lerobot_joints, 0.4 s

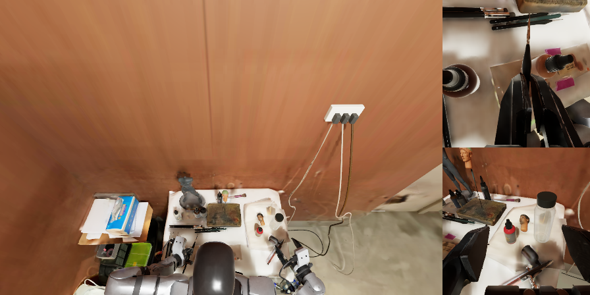R joints 15 -15 -70 -38 23 47 79, 171 -281 184, 90 37 -25, 37 -93 -6, 80. L joints -30 113 -84 -54 -89 -15 15, 168 137 80, 55 -43 -72, -27 -90 34, 6. Camera -54 -10 1087, 65 1 -76, 1 -100 0
{"right_j1.pos": 14.6, "right_j2.pos": -14.8, "right_j3.pos": -69.9, "right_j4.pos": -38.1, "right_j5.pos": 22.6, "right_j6.pos": 46.7, "right_j7.pos": 79.4, "right_grip.pos": 100, "left_j1.pos": -30.0, "left_j2.pos": 112.9, "left_j3.pos": -83.6, "left_j4.pos": -54.4, "left_j5.pos": -89.2, "left_j6.pos": -15.0, "left_j7.pos": 15.3, "left_grip.pos": 8}

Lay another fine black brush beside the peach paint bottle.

{"right_j1.pos": 14.6, "right_j2.pos": -14.8, "right_j3.pos": -69.9, "right_j4.pos": -38.1, "right_j5.pos": 22.6, "right_j6.pos": 46.7, "right_j7.pos": 79.4, "right_grip.pos": 100, "left_j1.pos": -22.4, "left_j2.pos": 103.5, "left_j3.pos": -91.4, "left_j4.pos": -51.6, "left_j5.pos": -78.2, "left_j6.pos": -26.0, "left_j7.pos": 25.7, "left_grip.pos": 0}
